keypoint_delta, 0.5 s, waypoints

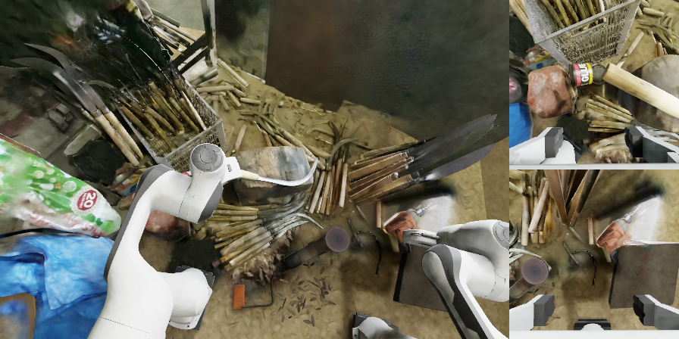R 571 832 76, 1 100 3, 97 0 -24, 78. L -141 753 258, -16 98 12, 94 11 33, 63. Camera 1159, 1 92 38, 100 -1 0

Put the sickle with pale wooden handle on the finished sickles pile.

L574468516428491541470482465
